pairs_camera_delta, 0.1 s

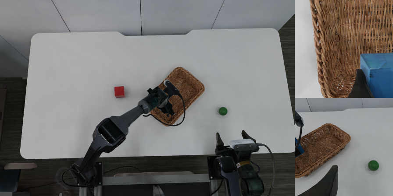R 335 149 1048, -10 -69 72, 99 -8 7, 99. L 72 29 1268, 11 16 98, 69 70 -19, 49. Camera 1336, 0 -26 -97

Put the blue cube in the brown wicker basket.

L: position x=+6 y=-4 z=-2 rotation rx=+0.9 ry=+0.9 rz=-0.3 grip=-29
